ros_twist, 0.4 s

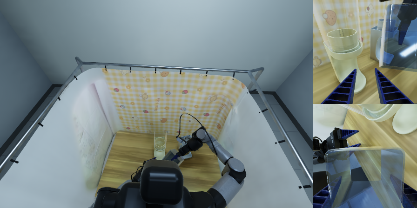R 329 -135 227, -28 72 -64, 44 -50 -75, 97. L 332 -8 178, 79 -60 -15, -61 -79 0, 39. Camera -60 -7 1278, 66 2 -75, 4 -100 1

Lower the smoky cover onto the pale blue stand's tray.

right_twist: {linear: {x: 0.037, y: -0.024, z: 0.111}, angular: {x: -0.23, y: -0.05, z: 0.05}}
right_gripper: {position: 0.077}
left_twist: {linear: {x: 0.050, y: 0.086, z: -0.018}, angular: {x: -0.06, y: 0.01, z: 0.36}}
left_gripper: {position: 0.040}
